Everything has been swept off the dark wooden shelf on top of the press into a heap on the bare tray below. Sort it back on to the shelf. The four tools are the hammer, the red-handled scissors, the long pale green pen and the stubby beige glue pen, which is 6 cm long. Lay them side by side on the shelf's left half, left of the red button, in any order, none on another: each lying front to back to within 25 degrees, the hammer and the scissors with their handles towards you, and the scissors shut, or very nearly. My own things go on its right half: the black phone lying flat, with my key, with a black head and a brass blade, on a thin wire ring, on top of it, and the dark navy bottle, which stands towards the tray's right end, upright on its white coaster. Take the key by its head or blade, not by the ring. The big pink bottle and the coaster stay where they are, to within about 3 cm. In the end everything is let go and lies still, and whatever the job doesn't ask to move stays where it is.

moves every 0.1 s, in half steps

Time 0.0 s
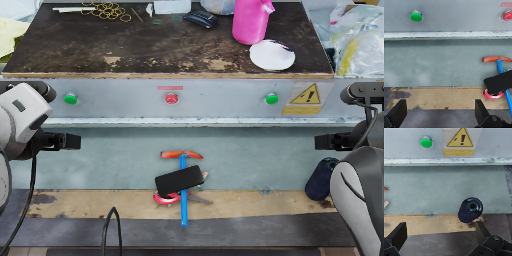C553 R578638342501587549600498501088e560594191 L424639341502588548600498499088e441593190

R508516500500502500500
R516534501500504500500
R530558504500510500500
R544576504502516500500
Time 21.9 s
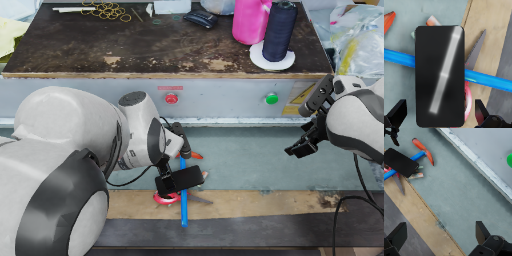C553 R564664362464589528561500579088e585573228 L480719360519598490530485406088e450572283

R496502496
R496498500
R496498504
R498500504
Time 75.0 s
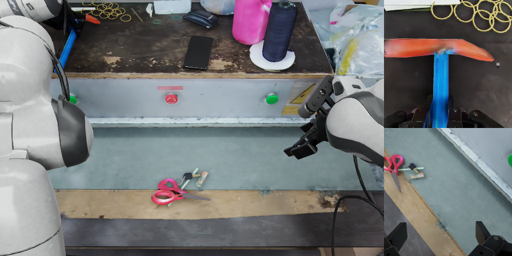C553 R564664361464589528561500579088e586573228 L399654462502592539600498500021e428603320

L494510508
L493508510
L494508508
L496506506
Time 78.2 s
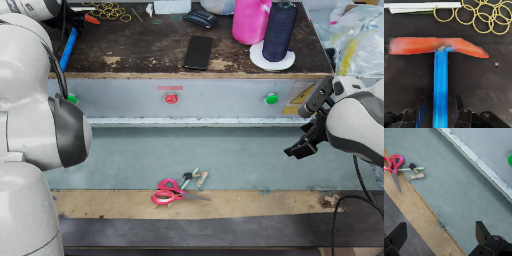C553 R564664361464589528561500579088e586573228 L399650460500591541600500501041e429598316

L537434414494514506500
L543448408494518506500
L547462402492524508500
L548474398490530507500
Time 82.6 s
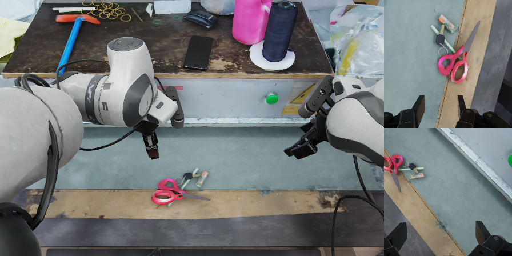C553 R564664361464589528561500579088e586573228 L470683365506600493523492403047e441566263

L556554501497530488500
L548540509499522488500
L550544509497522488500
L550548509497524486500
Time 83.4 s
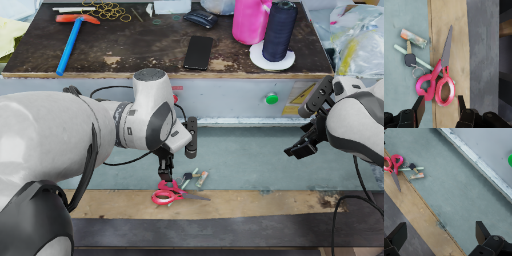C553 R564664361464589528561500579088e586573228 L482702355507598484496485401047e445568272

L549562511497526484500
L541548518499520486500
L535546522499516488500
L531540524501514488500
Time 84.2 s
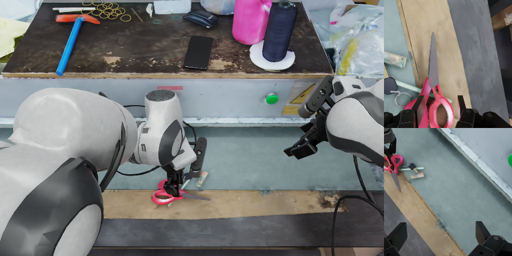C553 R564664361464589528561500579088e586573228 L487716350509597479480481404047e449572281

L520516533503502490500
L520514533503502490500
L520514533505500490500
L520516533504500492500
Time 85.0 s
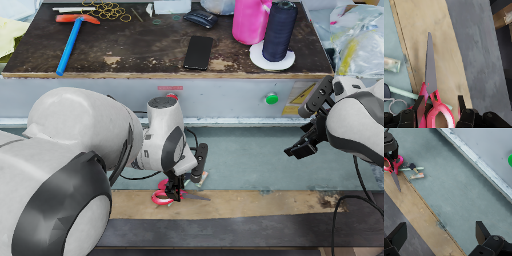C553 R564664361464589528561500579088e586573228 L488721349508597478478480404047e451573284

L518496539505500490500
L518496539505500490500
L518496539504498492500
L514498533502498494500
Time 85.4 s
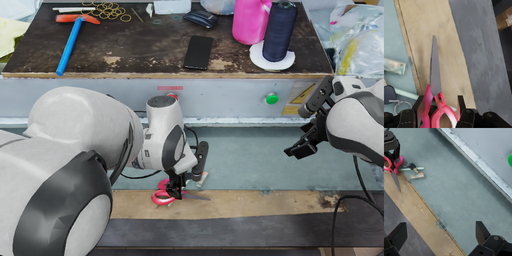C553 R564664361464589528561500579088e586573228 L489721351511597479478482404047e451573284

L509500527
L501502516
L498502508
L496500502
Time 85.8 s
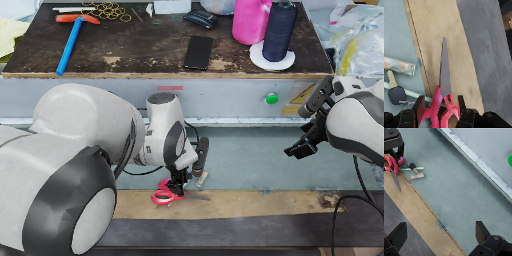C553 R564664361464589528561500579088e586573228 L490721354512597480478483404047e451574286

L498498498
L498496496
L498496496
L498496496
L498496496
L498496496
L498496496
L498496496
L498496496
L498496496
L498496496
L500496496
L500496496
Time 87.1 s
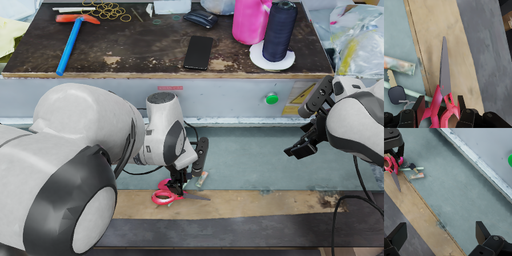C553 R564664361464589528561500579088e586573228 L490721354512597480478483404047e451574286

L500496498
hold
hold
hold
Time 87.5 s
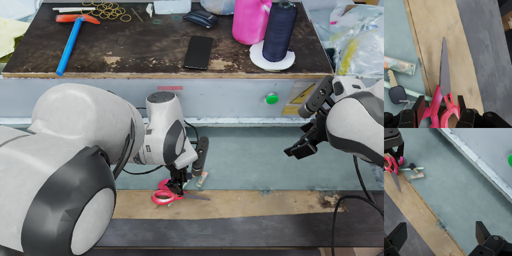C553 R564664361464589528561500579088e586573228 L490720354512597479478483404047e451574286

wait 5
L504510498498500500500
L508520498496500502500
L510528497492500502500
L510536497492500502500
L512540499492500502500
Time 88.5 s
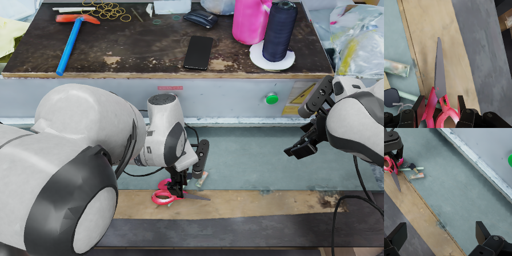C553 R564664361464589528561500579088e586573228 L490722352512597478477481405047e452575287

L512542503494500502500
L514540507
L516538509
L515536513
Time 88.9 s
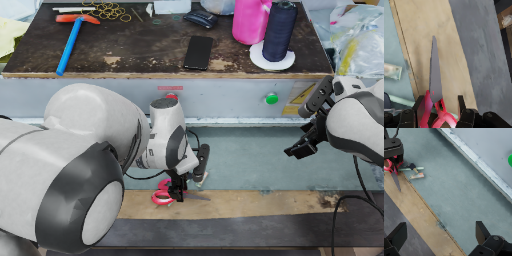C553 R564664361464589528561500579088e586573228 L490726350511596475477477405047e453576289

L515534513
L515534515
L515532515
L515532513
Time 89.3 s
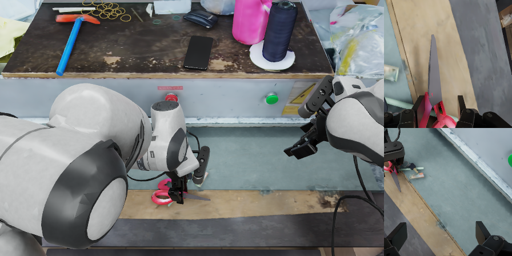C553 R564664361464589528561500579088e586573228 L490728349510596474477477405047e453577291

L515530511
L515530511
L515528511
L515526511
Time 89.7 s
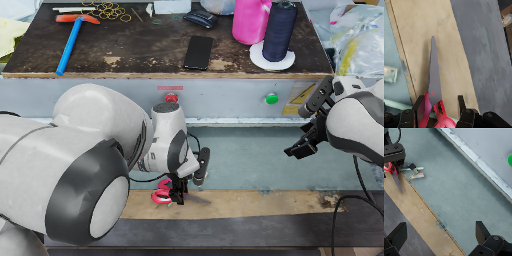C553 R564664361464589528561500579088e586573228 L491729349510596474477477405047e454578291

L513522513
L513522513
L513520513
L513520513
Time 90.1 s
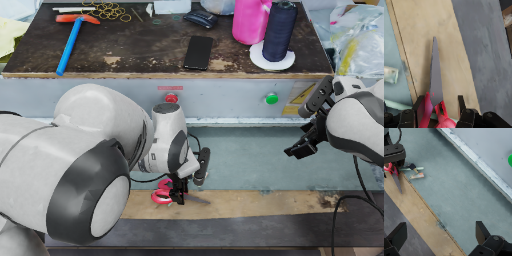C553 R564664361464589528561500579088e586573228 L491730350510596475477478405047e454578292

L511520511
L508516508
L504508506
L502500506
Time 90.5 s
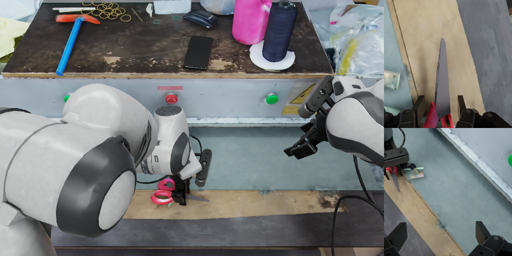C553 R564664361464589528561500579088e586573228 L492733350511596475477478405047e455580294

L500494504
L498492502
L498494500
L498494496
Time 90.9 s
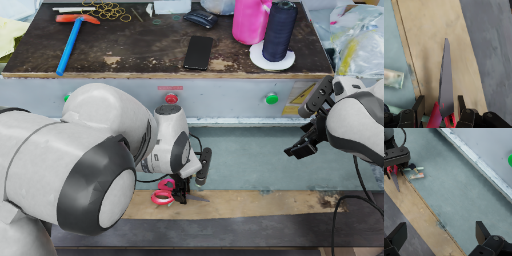C553 R564664361464589528561500579088e586573228 L492733351511596475478478405047e455580295

L498494496
L498494496
L498494496
L498494496
L498494496
L498496496
L496496494
L496498494
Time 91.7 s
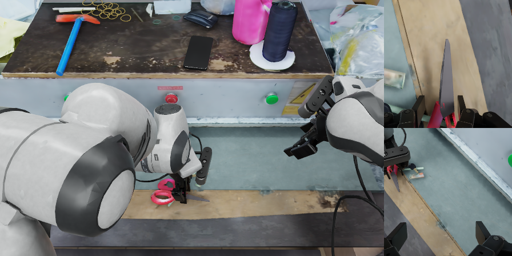C553 R564664361464589528561500579088e586573228 L493732351511596476478479405047e455580294

L496498494
L498500496
hold
hold
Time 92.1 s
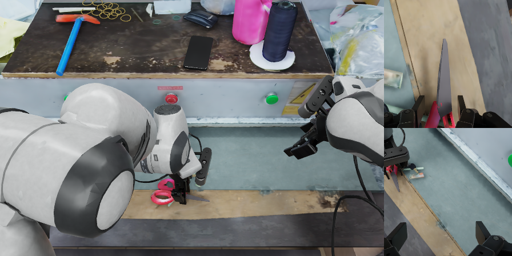C553 R564664361464589528561500579088e586573228 L492732351511596475477478405047e455579294

L498500500498500500460
L500500500498500500460
L500500502500500500460
L500500502500500500467
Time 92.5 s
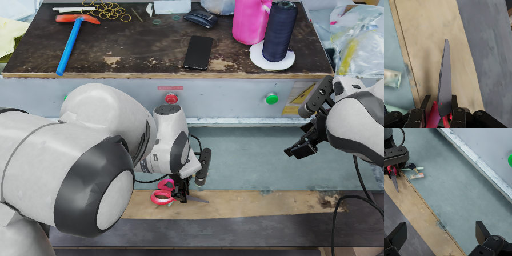C553 R564664361464589528561500579088e586573228 L492732350511596475478478405030e455579294

L502500502500500500470
L500500502500500500470
L502500502500500500470
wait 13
L500488500
L498476500
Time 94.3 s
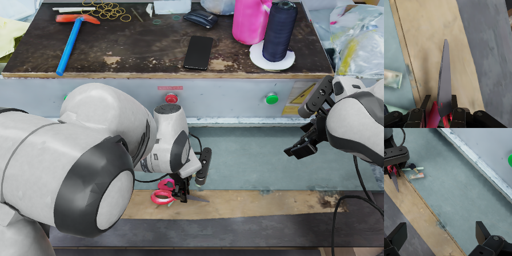C553 R564664361464589528561500579088e586573228 L492732351511596474477477405030e454579294

L498452502
L496430502
L488402505502496502490
L479382509504490504490
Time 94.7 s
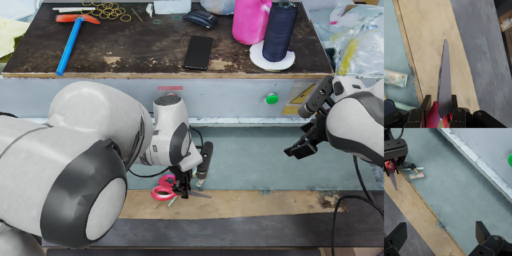C553 R564664361464589528561500579088e586573228 L493723352512596474477477405030e453576289

L467366518505476510490
L455356524505464514490
L446352531507454516490
L440354537507450518490
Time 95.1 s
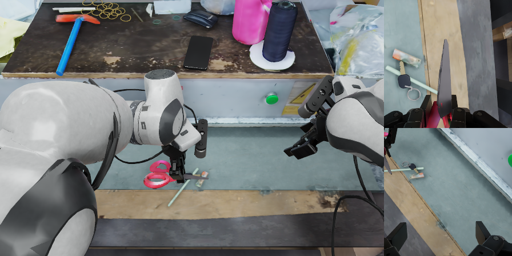C553 R564664361464589528561500579088e586573228 L489703356511597477495478403029e448570278

L436360543507448518490
L433366546507446516490
L433372550507446516490
L431374554507446514490
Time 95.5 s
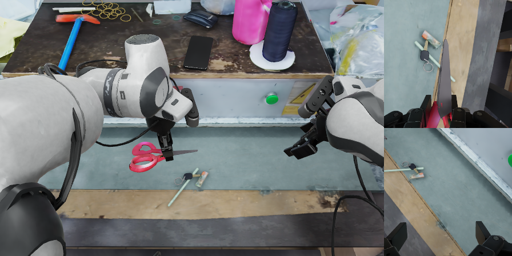C553 R564664361464589528561500579088e586573228 L480682363510598483522481404029e443567268

L431376556507446514490
L431378558507446514490
L430380564507446514490
L430382568509444513490
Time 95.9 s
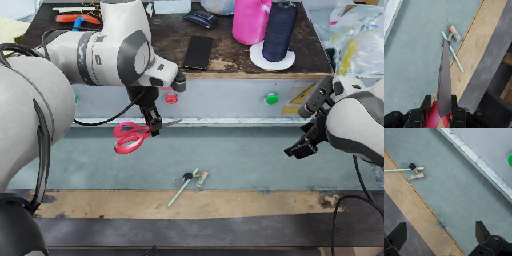C553 R564664361464589528561500579088e586573228 L470663372508599489548486413029e441567265

L430388576509444513490
L427394584507444510490
L427404594507446510490
L426416608508446508490
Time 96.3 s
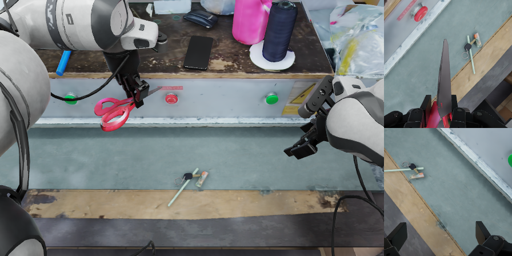C553 R564664361464589528561500579088e586573228 L460645382507600496571492430029e440567266

L434440613506450508490
L442460611504456508490
L448472609504460508490
L465486584502472506490
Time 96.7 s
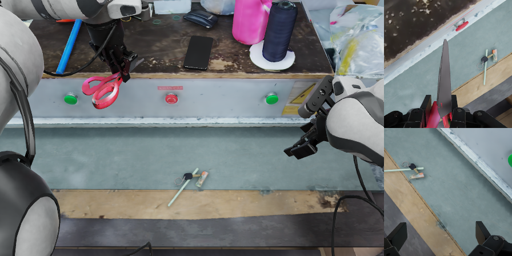C553 R564664361464589528561500579088e586573228 L451637394505600500584496446029e440569274

L465490584502472506490
L461492588502470506490
L455488598504466506490
L461494582504474504490
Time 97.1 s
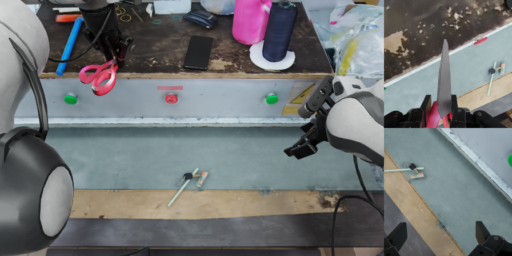C553 R564664361464589528561500579088e586573228 L446635404504600502591497459029e440572283

L461500586504474504490
L463504592504470504490
L460504602506466504490
L471506585504474502490
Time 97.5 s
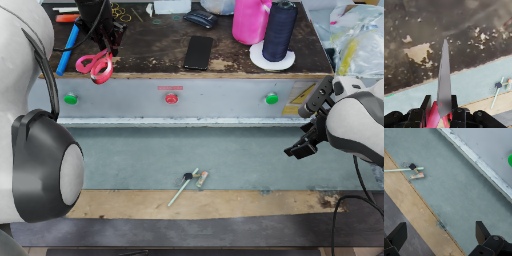C553 R564664361464589528561500579088e586573228 L441634414502600505596499472029e440576291

L469510588504474502490
L469514594506470500490
L464514604508466500490
L475514585506474500490
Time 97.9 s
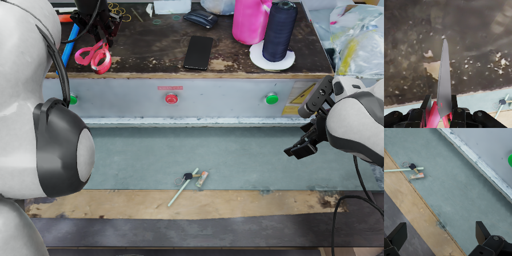C553 R564664361464589528561500579088e586573228 L436635423501600507599500484029e439581299

L475522587506474498490
L475528591506470498490
L473530595506470498490
L473548591506474498490
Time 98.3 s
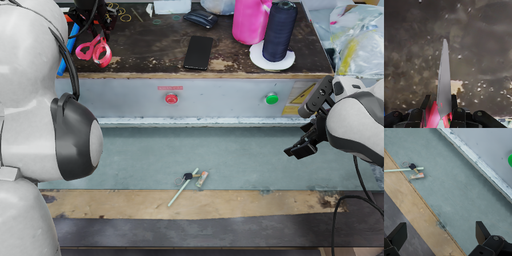C553 R564664361464589528561500579088e586573228 L431637433500600509600500497029e438589309

L479558583506480498490
L488556565504486498490
L495552548504490500490
L502546536506494500490
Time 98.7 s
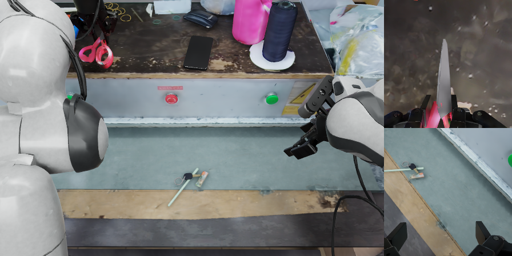C553 R564664361464589528561500579088e586573228 L428646441500600509600500505029e437597316

L504536528506496500490
L505532524506498500490
L505532518506498500490
L505528518506498500490
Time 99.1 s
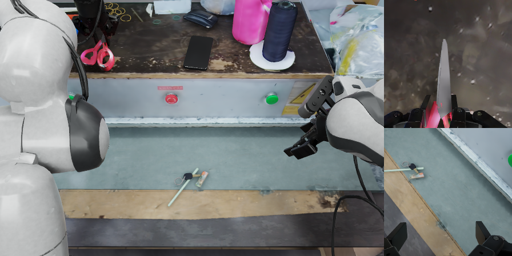C553 R564664361464589528561500579088e586573228 L427649442500600510600500506029e437598317

L507528516
L507528512
L507526512
L507526510
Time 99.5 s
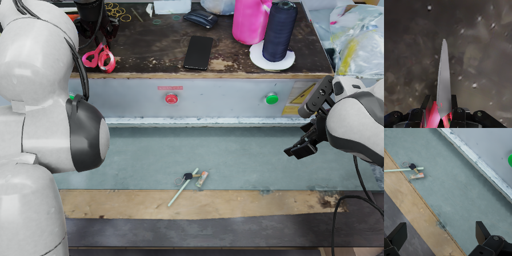C553 R564664361464589528561500579088e586573228 L427652443500600510600500506029e437598317

L508522508
L508518508
L508514508
L508512506
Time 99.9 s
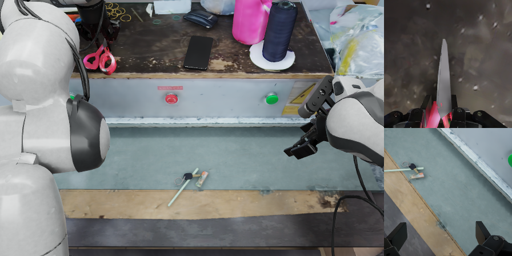C553 R564664361464589528561500579088e586573228 L428654443500600510600500506029e437598317

L508510506
L508510506
L508510506
L508510506
L506510504
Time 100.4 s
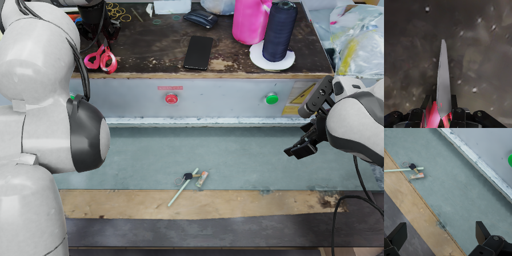C553 R564664361464589528561500579088e586573228 L428654444499599512600500506029e437598317

L504510500
L504510498
L502508498
L502510498
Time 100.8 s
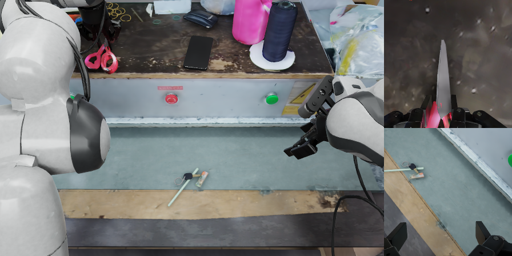C553 R564664361464589528561500579088e586573228 L428654444499599513600500506029e438596316

L502508500
L502506500
hold
hold
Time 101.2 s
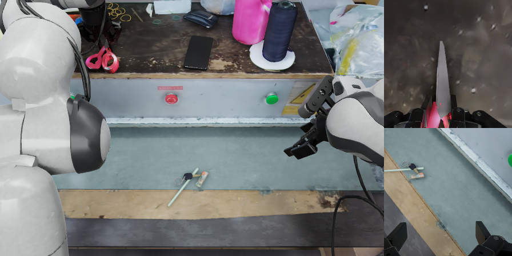C553 R564664361464589528561500579088e586573228 L428655444500599512600500506028e438596316

hold
hold
L500500502500500500521
L500500502500500500521
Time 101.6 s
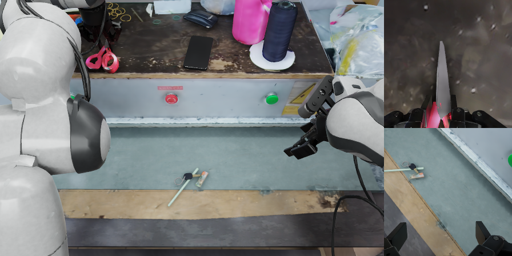C553 R564664361464589528561500579088e586573228 L429655444500599512600500506032e438596316

R482508501500496498500 L500498502500500500521
R464518504500494496500 L498494504500500500513
R440532507501490488492 L496480502
R423544508501486482492 L496466500
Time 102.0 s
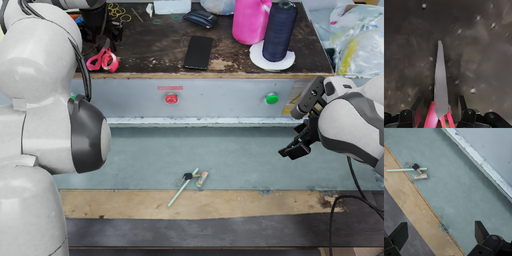C553 R559666361464590526558500581083e586572230 L429655444500599512600500506049e438596316

R431544510501488482494 L496462500
R429548510501488480492 L494452492
R431550512503486480492 L493446484
R425552514503484478494 L489440475
